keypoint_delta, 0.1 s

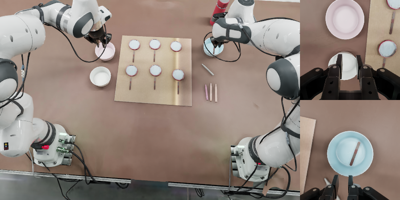R 390 1089 688, -3 100 2, 98 3 20, 20. L -249 1005 635, 0 100 0, 100 0 -5, 24. Camera 1206, 1 95 32, 100 -1 0

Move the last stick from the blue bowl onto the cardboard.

R506509527501501504512499493 L500500500504500500495500500
